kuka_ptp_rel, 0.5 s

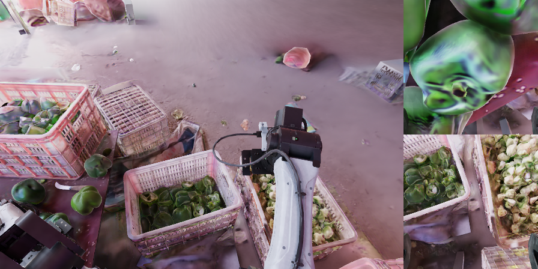R joints -14 78 99 -84 -5 -12, 276 -246 675, 46 -2 -89, -1 -100 1, 98. L joints 63 87 58 -64 0 2, 109 400 444, -3 -6 -100, 87 -49 1, 98. Camera -81 -64 1168, 70 0 -71, 1 -100 0

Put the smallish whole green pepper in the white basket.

L: PTP_REL {A1 0.12, A2 1.31, A3 -2.97, A4 4.20, A5 0.21, A6 0.13}
